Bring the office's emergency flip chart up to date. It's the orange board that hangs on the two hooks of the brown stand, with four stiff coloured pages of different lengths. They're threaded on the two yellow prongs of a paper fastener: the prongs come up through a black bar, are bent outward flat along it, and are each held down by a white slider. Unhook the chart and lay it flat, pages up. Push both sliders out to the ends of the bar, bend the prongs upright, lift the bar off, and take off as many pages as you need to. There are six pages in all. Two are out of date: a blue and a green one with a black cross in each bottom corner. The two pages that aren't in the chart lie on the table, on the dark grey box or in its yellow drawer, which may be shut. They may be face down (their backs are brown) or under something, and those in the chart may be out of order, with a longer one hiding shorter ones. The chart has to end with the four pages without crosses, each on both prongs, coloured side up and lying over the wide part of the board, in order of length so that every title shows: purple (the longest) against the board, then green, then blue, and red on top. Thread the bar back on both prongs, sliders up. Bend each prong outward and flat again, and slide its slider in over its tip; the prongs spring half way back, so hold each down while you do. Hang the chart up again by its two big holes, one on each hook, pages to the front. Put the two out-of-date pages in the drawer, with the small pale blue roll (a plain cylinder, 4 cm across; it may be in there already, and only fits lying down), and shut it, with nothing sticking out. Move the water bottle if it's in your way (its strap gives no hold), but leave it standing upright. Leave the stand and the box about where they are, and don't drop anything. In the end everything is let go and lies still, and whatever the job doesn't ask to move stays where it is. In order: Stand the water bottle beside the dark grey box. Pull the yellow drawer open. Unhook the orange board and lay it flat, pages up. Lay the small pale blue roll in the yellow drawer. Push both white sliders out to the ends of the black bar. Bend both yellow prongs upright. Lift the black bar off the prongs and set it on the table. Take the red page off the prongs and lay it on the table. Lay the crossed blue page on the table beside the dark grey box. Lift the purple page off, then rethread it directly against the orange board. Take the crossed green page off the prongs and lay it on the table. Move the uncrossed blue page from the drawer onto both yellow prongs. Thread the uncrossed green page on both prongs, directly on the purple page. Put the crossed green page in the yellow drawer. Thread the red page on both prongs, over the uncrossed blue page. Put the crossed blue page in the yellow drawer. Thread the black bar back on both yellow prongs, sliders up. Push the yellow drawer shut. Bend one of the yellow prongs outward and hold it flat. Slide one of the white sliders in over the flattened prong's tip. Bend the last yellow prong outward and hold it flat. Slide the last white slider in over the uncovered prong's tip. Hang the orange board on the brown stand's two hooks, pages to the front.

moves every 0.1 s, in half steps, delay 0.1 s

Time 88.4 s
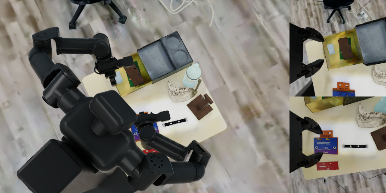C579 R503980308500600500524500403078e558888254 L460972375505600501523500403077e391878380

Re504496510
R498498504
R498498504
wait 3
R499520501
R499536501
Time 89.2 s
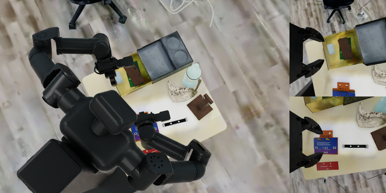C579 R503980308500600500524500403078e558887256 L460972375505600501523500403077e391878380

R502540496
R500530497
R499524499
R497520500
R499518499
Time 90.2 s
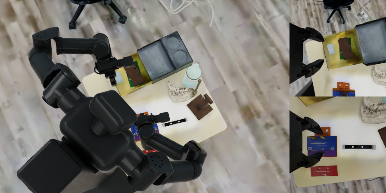C579 R503992308500600500524500403078e555890256 L460972375505600501523500403077e391878380

hold
R500500500500500500493
R499500501500500500493
R499500501500500500495
hold
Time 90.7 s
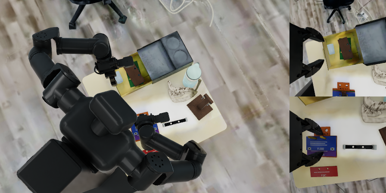C579 R503993308500600500524500403072e554891256 L460972375505600501523500403077e391878380

hold
hold
hold
R500500500500502500480
R500500500500500500480
R499500499499500501485
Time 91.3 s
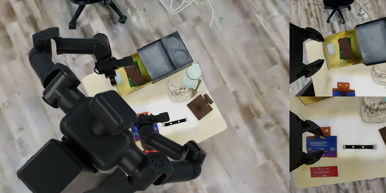C579 R503993308500600500523500403065e554891256 L460972375505600501523500403077e391878380

R499500499499500501489
R501500499500500500489
R501500499500500500489
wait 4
R501478499
R501458499
R500448503
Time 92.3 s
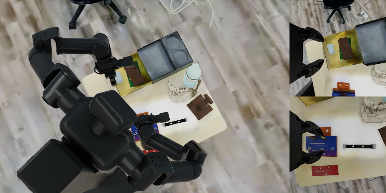C579 R503989308500600500523500403064e555890256 L460972375505600501523500403077e391878380

R501448501
R503446506
R505444512
R514466542
R523488566501504499490
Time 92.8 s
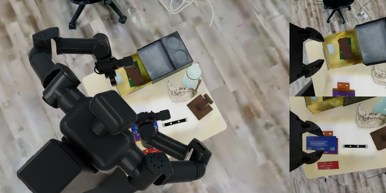C579 R503977309499600499523499403064e559886257 L460972375505600501523500403077e391878380

R526496579503506497490
R524498576
R525498575501504499490
R524498568
R521510567503504500490e492490545
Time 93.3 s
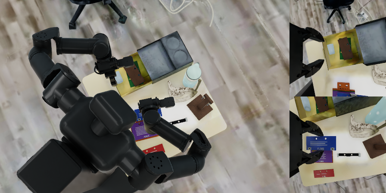C579 R509977326500600499520499402064e557885266 L460972375505600501523500403077e391878380

R521524567e487492548
R521518549500502497490
R517530539
R511544539500502500490
R513544537
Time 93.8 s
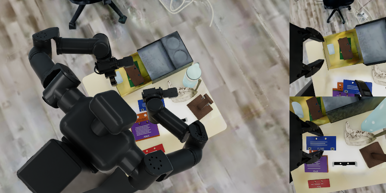C579 R513983339500600500518500402064e554884274 L460972375505600501523500403077e391878380

R507536529500504500490
R505520517
R501520510
R500524508
R500522506
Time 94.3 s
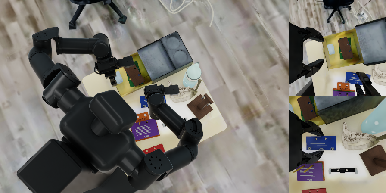C579 R515990345500600500516500401064e550887278 L460972375505600501523500403077e391878380

R498518504e485514498
R498516504e483514496
R497516503
R498514504
R498514507
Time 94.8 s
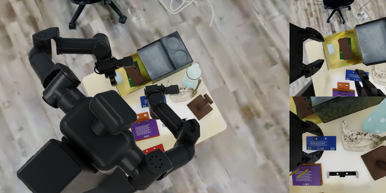C579 R516995346500600500516500401064e547889278 L460972375505600501523500403077e391878380

R497510506
R497504503
hold
hold
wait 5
R500500500500500500514
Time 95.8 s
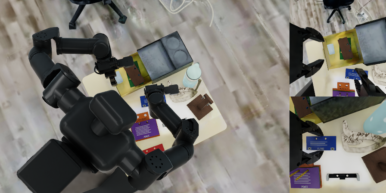C579 R515997346500600500516500401064e545890279 L460972375505600501523500403077e391878380

R500500500500500500513
R500500500500500500511
hold
hold
hold
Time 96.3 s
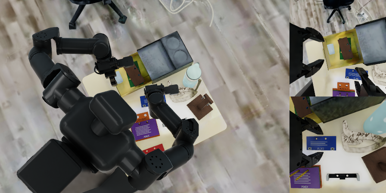C579 R515997346500600500516500401076e546889279 L460972375505600501523500403077e391878380

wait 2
R496468487
R494434476
R488418451500496500508
R482416430503494500508
R478446420501494501518e535492441
R478476423499496501514
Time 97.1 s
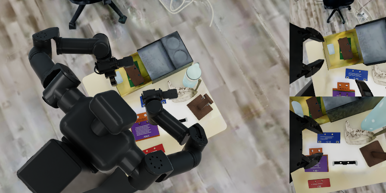C579 R512981335500600501518501402084e555886270 L460972375505600501523500403077e391878380

R483492437497498500509
R482500435499496501513
R483504431500496500510
R482508427497498500508
R488504457
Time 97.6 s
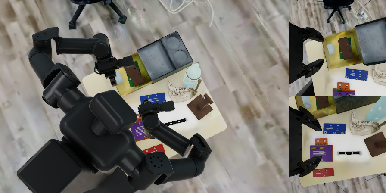C579 R508979319500600501521501402103e558886260 L460972375505600501523500403077e391878380

R493508466e506494495
R493512466500498500500e507494493
R495514462
R497510470
R495508474
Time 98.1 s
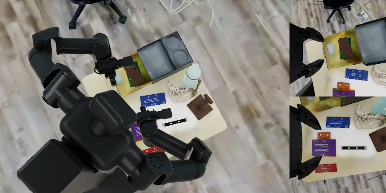C579 R505981311500600500522500402106e559886257 L460972375505600501523500403077e391878380

R497506479
R498506483500498500500
R498506483
R497506481
R497506481
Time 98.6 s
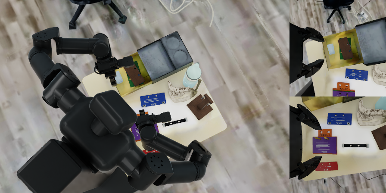C579 R504983307500600500523501403106e559887255 L460972375505600501523500403077e391878380

R499504487
R502502493e504496507
R503500497e504496507
hold
hold
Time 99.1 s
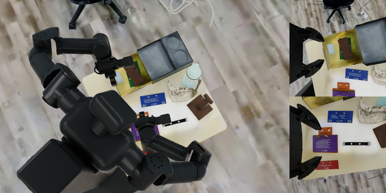C579 R504983305500600500523500403106e559887254 L460972375505600501523500403077e391878380

hold
R501520499
R501538499
R500540494
R500530497
R500524500
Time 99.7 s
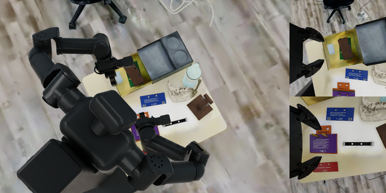C579 R504989305500600500523500403106e557888255 L460972375505600501523500403077e391878380

R500522500
R500518500
R500516500
R500516500
R499516499
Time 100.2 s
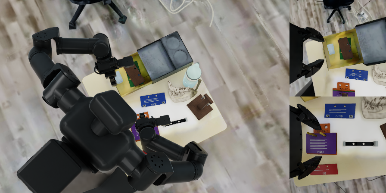C579 R504994305500600500523500403106e555890255 L460972375505600501523500403077e391878380

R499514499
R500508500499500499494
R500502500499500499494
R500500500500500500494e498504491
Re499504490
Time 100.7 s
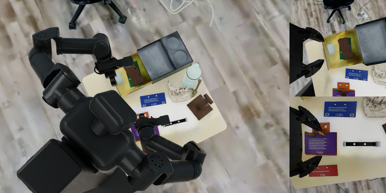C579 R503996305500600500524500403101e554891255 L460972375505600501523500403077e391878380

R503502494
R504502496
R504502496
R504502496
R504502496
R503502497
R501500499500500500481
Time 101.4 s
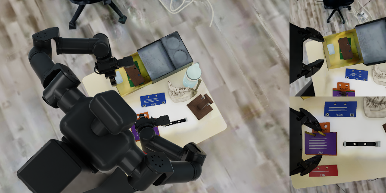C579 R503996305500600500523500403098e554891254 L460972375505600501523500403077e391878380

R501500499500500500481
R500500500500500500484
R500500500500500500489
R500500500500500500489
R500500500500500500489
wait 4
R500482500 L514504474500500500508
R500464500 L528508447499500501508
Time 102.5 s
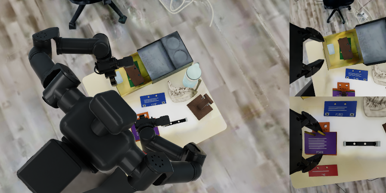C579 R503996305500600500523500403092e555891254 L461972374505600502523501403078e392879379

R501462504 L530510438496500501506
R501466501 L531508442
R503464500 L534508439500500503500
R500462500 L536510432e540530488
R501476501 L522506458e524512500
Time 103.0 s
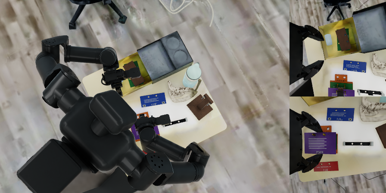C579 R504987305500600500523500403092e557888253 L469974359503600501524500403084e399887375

R504474496 L520506460
R510462491 L531506448499500501500
R510462493 L528506442
R528480477 L525506456499500501507
R546492458 L525506456500500503507
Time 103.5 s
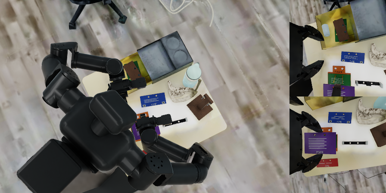C579 R506979302500600500524500403092e561884250 L475975347502600501523500403085e407893372

R556498446 L526506449499500501506
R538496462 L519506464e523504501
R538496462 L519506461e525504501
R544496457 L525506456
R552498450 L526506446
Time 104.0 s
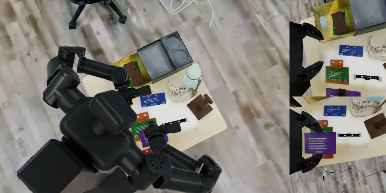C579 R517978292500600500524500403092e567876238 L481977337501600500524500403091e413896369

R550498451e506462432 L526508446
R552496450e502460431 L528508445e542512486
R552496450 L527508443e543508491
R552496453 L531508445
R554496453 L532508441
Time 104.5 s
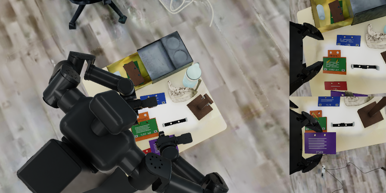C579 R531978279500600500524500403092e568865221 L489979322501600500524500403091e423900364

R553498451 L531508439
R537498466 L519506458e539502492
R529498473 L514506468e535496503
R528498474 L515504478
R532500473 L514504474
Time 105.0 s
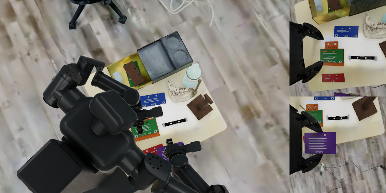C579 R540977270500600500524500403092e568856212 L495980311501600500523499403091e432902360

R525500480 L511504479
R518500484 L508502482e528492507
R515498486 L506502483e528488513
R512498489 L507502493501502501500
R512500492 L506502492
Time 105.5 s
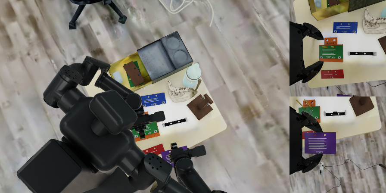C579 R544977266500600500524500403092e567853209 L497981307501600500524500403091e436901360

R510500493 L506500492
R510500493 L503500492e518490511
R510500493 L503502492e522486515
R509500495 L504500496
R506498497 L504500496
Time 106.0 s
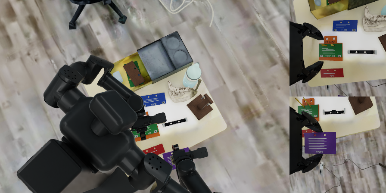C579 R546977264500600500524500403092e566851207 L498981306500600500524500403091e440900361

hold
hold
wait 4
L499522501
L499542501
L496544504
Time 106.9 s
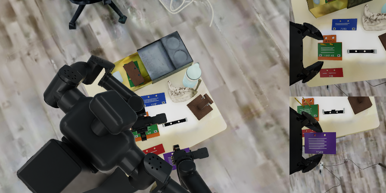C579 R547977264500600500523500403092e566851207 L499984305501600499524499403091e441900360

L494532500
L496526498
L496522498
L497520500e510496502
L497516500e508496503
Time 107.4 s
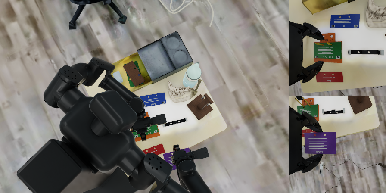C579 R547977264500600500523500403092e566851207 L498991305500600499524499403091e442900359

L500512503
L500512500
L500512500
L500512500
L497510500
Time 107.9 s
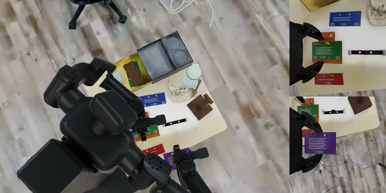C579 R547977264500600500523500403092e566851207 L498995306500600500523500403091e443900358

L497506500
hold
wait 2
L499506499
L499510499
L499508499
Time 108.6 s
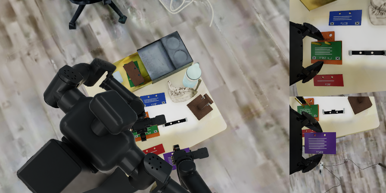C579 R547977264500600500523500403092e566851207 L498996306500600500523500403091e443900358

L500508500
L500510500
L500508500
L500500500
L500500500
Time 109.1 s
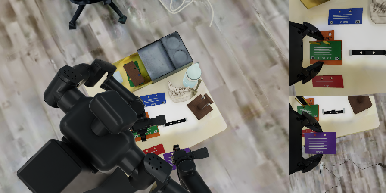C579 R547977264500600500523500403092e566851207 L498998305500600500523500403093e444900357

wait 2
L500492500500498500492
L499486501500498500492
L500488500500498500493
L501496501
L500498500500500500480
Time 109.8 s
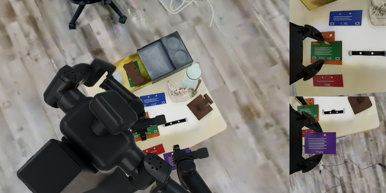C579 R547977264500600500523500403092e566851207 L498996306500600500524500403085e443900358

L500498500500500500480
L500498500500500500484
L500498500500500500488
L501500499500500500488
L500500500499500501488
hold
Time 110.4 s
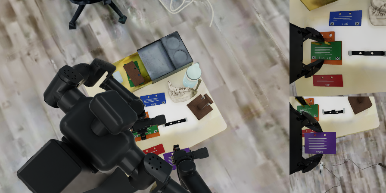C579 R547977264500600500523500403092e566851207 L498996306500600500524500403078e443900358

hold
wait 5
L500478500
L500456500
L504444499
L503444497
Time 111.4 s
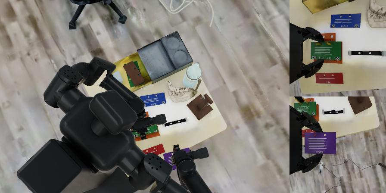C579 R547977264500600500523500403092e566851207 L498989306499600500524500403078e442899360

L501442499
L501440499
L485460514500514497490
L465480527500528497490e498466554
L449494539500534500490e497458562
